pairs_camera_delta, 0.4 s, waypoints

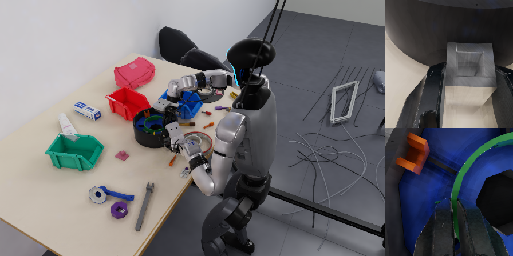R -112 -11 1294, -28 93 23, -85 -35 40, 4. L -94 57 1259, -47 -9 88, 84 -34 42, 28. Camera 881, 0 -77 -64

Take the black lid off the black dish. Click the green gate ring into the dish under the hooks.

R: position x=+1 y=+1 z=+3 rotation rx=+0.4 ry=+0.7 rz=-0.1 grip=-4 | L: position x=+0 y=+0 z=+0 grip=-28
